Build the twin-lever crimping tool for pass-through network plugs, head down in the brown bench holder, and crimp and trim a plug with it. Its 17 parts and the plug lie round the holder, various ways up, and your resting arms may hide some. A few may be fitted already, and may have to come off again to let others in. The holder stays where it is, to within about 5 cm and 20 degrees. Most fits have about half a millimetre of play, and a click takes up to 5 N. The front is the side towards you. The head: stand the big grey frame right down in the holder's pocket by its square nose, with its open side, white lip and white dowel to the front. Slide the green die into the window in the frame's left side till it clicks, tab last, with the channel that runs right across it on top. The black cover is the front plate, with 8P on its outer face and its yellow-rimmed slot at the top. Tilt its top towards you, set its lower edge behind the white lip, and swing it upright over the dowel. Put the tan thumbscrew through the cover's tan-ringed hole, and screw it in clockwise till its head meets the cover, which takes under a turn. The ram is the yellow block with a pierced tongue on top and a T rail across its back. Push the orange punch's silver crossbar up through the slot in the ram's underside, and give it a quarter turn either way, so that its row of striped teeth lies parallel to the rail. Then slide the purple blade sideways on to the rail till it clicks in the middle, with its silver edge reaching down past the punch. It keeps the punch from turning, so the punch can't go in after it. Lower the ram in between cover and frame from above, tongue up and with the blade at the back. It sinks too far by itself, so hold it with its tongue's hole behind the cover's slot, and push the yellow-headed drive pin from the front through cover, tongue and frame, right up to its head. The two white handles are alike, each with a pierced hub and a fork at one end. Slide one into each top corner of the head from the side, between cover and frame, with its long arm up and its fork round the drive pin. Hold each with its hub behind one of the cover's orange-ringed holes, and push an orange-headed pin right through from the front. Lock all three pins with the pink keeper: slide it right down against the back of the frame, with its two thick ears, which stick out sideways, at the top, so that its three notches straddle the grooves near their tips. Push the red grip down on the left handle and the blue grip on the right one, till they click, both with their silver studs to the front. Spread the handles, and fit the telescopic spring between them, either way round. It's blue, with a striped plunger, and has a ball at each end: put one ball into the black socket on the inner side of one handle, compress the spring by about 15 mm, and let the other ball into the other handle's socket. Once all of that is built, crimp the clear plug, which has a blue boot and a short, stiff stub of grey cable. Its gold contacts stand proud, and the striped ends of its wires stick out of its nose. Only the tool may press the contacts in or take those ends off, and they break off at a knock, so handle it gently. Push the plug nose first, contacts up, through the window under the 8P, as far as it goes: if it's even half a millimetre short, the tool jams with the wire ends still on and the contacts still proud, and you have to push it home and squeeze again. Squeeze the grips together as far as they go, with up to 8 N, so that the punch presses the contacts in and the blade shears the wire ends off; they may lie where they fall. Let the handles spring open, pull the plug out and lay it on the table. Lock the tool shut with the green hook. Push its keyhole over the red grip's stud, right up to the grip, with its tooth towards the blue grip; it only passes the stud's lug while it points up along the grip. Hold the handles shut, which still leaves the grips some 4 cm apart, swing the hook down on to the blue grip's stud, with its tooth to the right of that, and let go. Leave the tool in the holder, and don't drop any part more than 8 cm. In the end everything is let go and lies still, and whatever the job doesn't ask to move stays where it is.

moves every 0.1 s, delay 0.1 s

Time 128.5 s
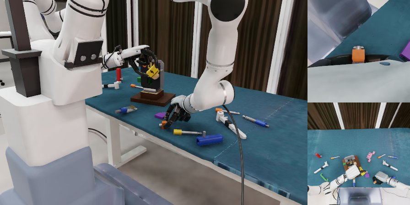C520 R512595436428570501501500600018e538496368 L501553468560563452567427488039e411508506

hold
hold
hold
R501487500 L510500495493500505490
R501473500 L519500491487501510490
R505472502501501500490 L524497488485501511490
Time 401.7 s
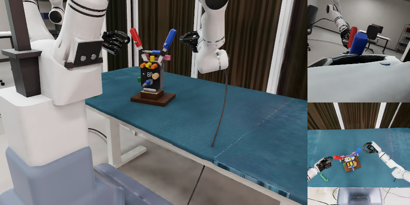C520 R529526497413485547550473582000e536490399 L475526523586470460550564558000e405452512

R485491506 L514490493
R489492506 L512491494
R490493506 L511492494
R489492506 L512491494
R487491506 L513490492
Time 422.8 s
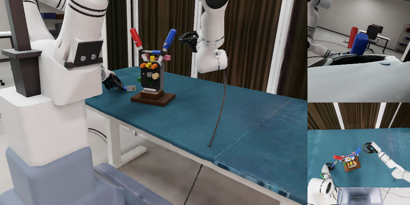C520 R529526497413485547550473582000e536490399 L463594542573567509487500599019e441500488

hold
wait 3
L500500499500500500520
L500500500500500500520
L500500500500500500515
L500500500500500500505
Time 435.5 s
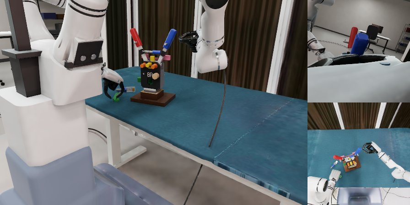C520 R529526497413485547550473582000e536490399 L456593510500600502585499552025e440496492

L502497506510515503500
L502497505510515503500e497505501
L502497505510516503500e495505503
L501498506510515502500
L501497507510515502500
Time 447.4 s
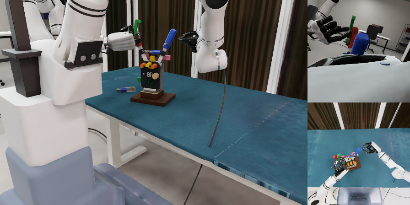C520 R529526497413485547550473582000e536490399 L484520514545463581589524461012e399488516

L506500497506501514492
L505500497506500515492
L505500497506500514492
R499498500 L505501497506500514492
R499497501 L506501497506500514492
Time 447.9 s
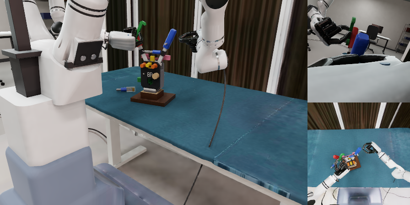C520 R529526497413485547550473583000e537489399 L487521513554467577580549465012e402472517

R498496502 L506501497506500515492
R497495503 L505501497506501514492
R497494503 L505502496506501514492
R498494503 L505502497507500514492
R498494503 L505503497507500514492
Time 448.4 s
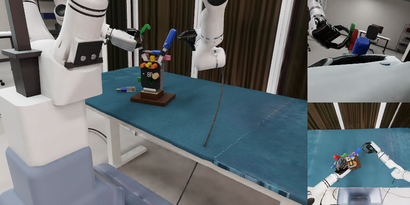C520 R527524498413485547549473583000e537488399 L489522512562473574564571472012e409456512

R497495502 L505503497506500514492
R498495502 L504503497506500515492
R499496502 L504504496507501515492
R500497501 L503502497504501508492
R500499501 L501500498
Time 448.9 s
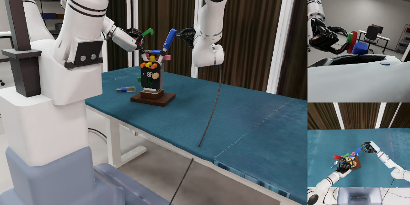C520 R526522499413485547550473583000e537486399 L492524511567481571545587481012e417441503

hold
hold
R498498502 L500500500500501501492
R496498503
R494496503 L504499498501501503492
R492495504 L507499496502501505492
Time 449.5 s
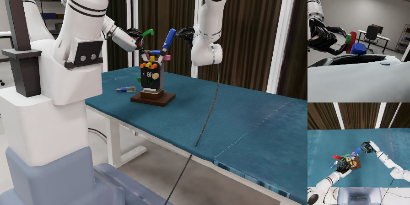C520 R525522499413485547550473582000e537485400 L492524510568482571543589481012e417439501

R489493505 L510498495504502507492
R488492506 L510498494504502507492
R488492506 L511499494504502508492
R488493507 L512500493505502509492
R492495504 L508499495503501506492
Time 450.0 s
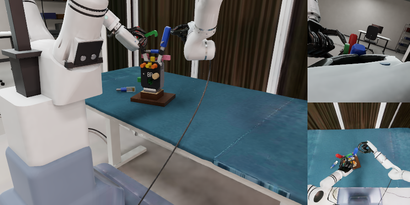C520 R520519502413486548550473582000e537483401 L496524508571486569531594487012e422433491

R493496503 L508500495502501505492
R493497504 L507501497503500507492
R492496504 L508501495503501507492
R493496503 L507501495503501506492
R493497503 L507501496502501505492
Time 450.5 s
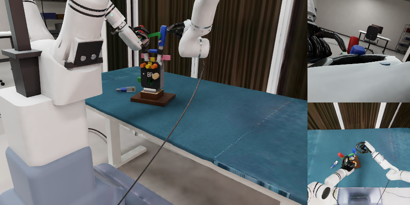C520 R516518504413486548550473582000e537481402 L499525507573491568520598491012e427428480

R494497503 L506501496502501504492
R495498503 L505501497502501503492
R495498502 L504501497501501504492
R496499501 L503501497
R497499501 L502500498
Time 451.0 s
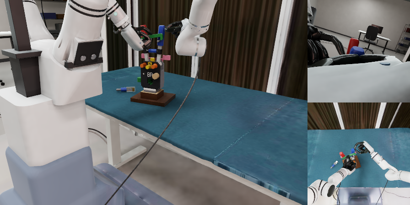C520 R515517505413486548550473582000e536481403 L501525506573494568514599494012e430427473

hold
hold
hold
hold
L501502499502500504492
R498500500 L502503499503499507492
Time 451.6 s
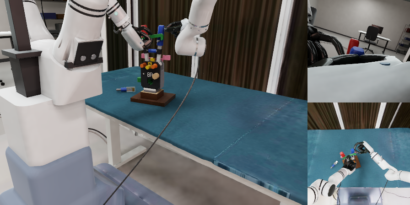C520 R514517505413485547550473582000e536481403 L502525506574495567512599495012e431427471

L503504498504499508492
L502504499504499509492
L502504499504500508492
L502503499503500507492
R501500499 L499502500502500504492
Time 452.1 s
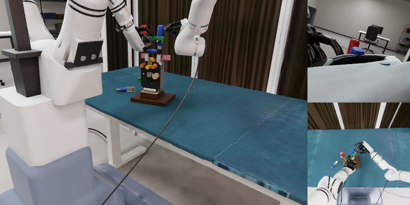C520 R514517505413485548550473582000e536481403 L503527506573500568499600501012e435427458

R503500498 L497502500
R504501498 L496502501
R505501497 L496502501
R507502497 L496502501
R508502497 L496502501
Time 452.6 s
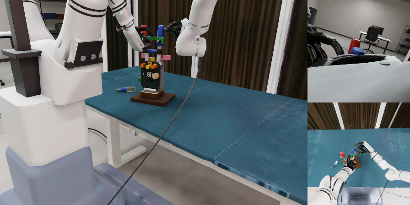C520 R514517505413485547549473583000e536481403 L502527506573501568497600503012e436427456

R511502496 L497502501
R512502495 L497502501
R509502497 L498502501
R508502497 L498502500
R509501496 L498502500
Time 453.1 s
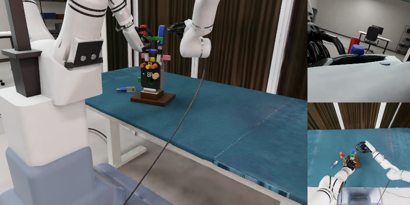C520 R517517503413485547549473583000e537481402 L502527506573501568497600503012e436427456

R510502496 L498501500
R510502496 L498501500
R510502496 L499501500
R508502497
R505501498
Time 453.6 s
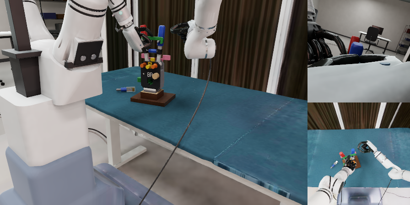C520 R521518502413485547549473583000e537482401 L502527506573501568497600502012e435427456

R504500499
R504500499
R503501499
R503501499
R502501500
R502500500
hold
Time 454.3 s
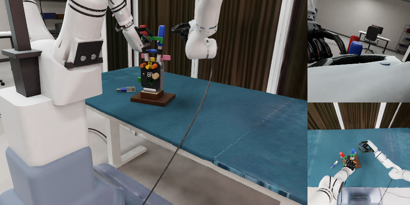C520 R521518502413485547549473583000e537482400 L502527506573501568496600502012e435427456

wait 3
R506499495 L499501500499500500520
R511497490 L499501500499500500520
R515496487 L493501494500500500512
R514495487 L490498488
R513496488 L490497488
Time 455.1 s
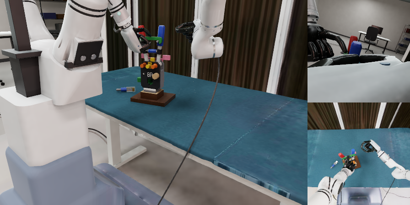C520 R526517498413485547550473583000e538480398 L499528505573502569495600502020e435427456

R513496488 L491497491
R508498493 L488496495
R503499497 L487494498
L493494499
L495495499
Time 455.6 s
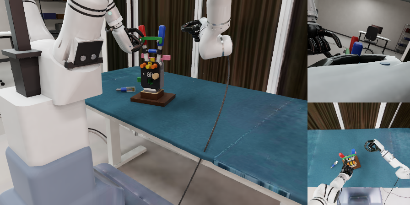C520 R530515494413485548550473582000e539479395 L491528502572503569495600501020e432424455

L494494500
L493495500
L495495501
L496496501
L496496501
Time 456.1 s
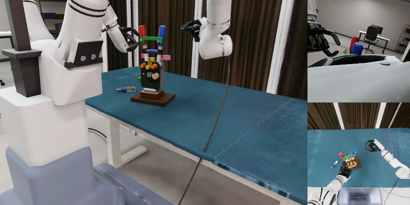C520 R530515494413485547550473582000e539479395 L487527502573503569495600502020e429422457

L496495501
L497495501
L500496502
L502496501
L503496501
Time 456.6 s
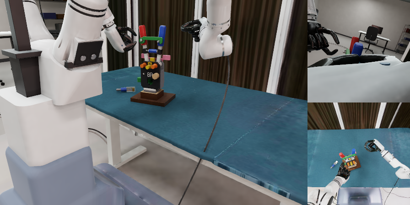C520 R530515494413485547550473582000e539479395 L484527502573503569495600501020e428422458

L503496501
L503496501
L503496501
L502497501
L502499500
L501499500
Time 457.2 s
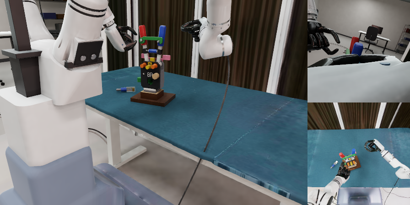C520 R530515494413485547550473582000e539479395 L485526503573502568496600502020e427421458

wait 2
R502499499500500501517 L500494503495503505512
R504498497500500501517 L499489506491506511512
R505498496500500500527 L498484511489505513517
R506498496500500499521 L498485510489505514513
R506498496500500499529 L498485510489505514517
R506498496500500499522 L498486509489506514513
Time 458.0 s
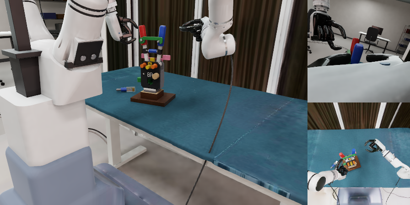C520 R532515492413484547549473583030e540478394 L484521505577527558475596488040e419418466

R503499498500500500512 L500489509491505511509
R501500500500500500505 L501494511493503508505
L500498507496502505500
L501501505498501503500
L502502504
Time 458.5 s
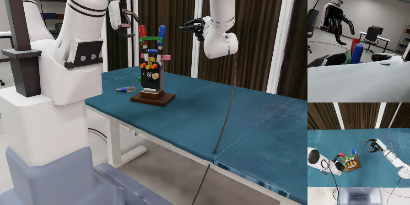C520 R533514491413485547549473583043e540478394 L484517510575545549460589479047e421421474

L503502506499501501500
L503502506498501501500
L503502506
L502502504499500501500
L501501501
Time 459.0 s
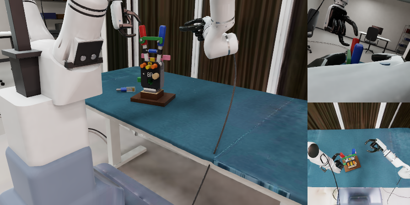C520 R533514491413485547549473583043e540478394 L485517513575547547458588479047e423424476

hold
hold
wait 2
L502503498
L503506498
L503507499
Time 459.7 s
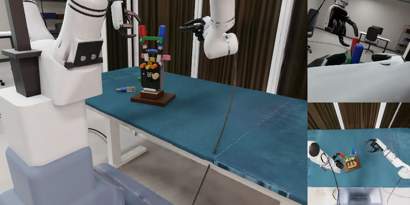C520 R533514492413485547549473583043e540478394 L486518513575548547457588478047e424424477

L501506499
L499505499
L498505498
L497506497
L496506497
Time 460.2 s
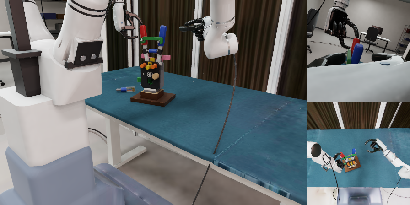C520 R533514492413485547549473583043e540478394 L487519514575546547459589479048e425425477

L495506497
L495505496
L495505496
L495505496
L495505496
L495505496
L495505497
L495505497
L495505496
L494505497
L494505497
L495505497
L495503498
L495500500
L495496500
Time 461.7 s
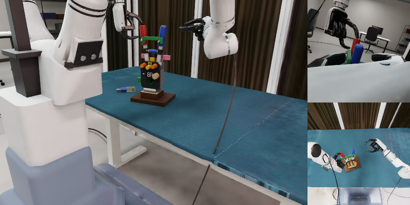C520 R533514492413485547549473583043e540478394 L487519513575546547459588479049e425425477

L495492501
L496491499
L497492498
L491495491
L486497487
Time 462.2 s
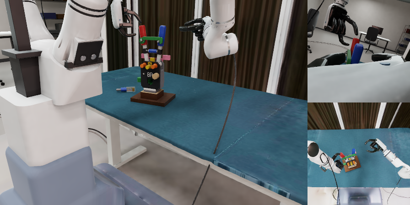C520 R533514492413485547549473583043e540478394 L485516512574548547457588478049e423423476

L488497488
L491497491
L492498492
L493498493
L494498495
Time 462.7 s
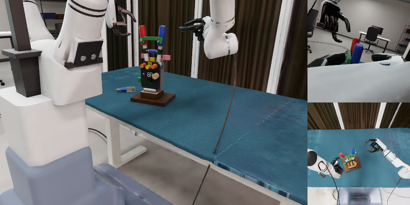C520 R533514492413485547549473583043e540478394 L480516506574548546457588478049e418420474

L494499496
L494499496
L494499496
L495498496
L497499498
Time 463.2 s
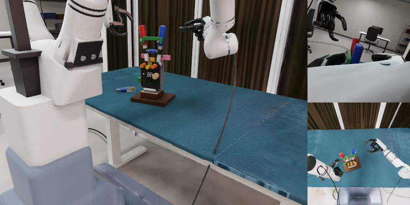C520 R533514492413485547549473583044e540478394 L477515504574548546457588478049e415418473

hold
hold
hold
hold
hold
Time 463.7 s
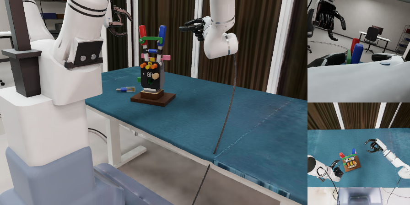C520 R533514492413485547549473583044e540478394 L477515503574548546457588478049e414418472

hold
hold
hold
hold
hold
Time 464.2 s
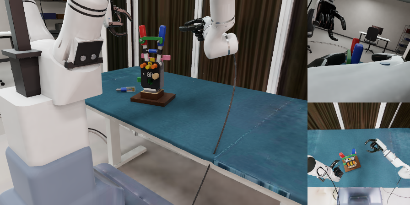C520 R533514492413485547549473583044e540478394 L477515504574548547457588478049e414418472

hold
hold
hold
hold
hold
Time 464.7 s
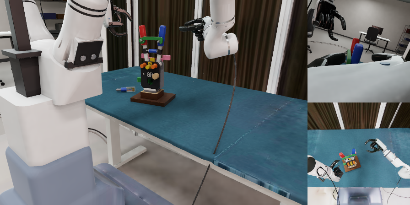C520 R533514492413485547549473583044e540478394 L477515504574548547457588478049e414418472

done
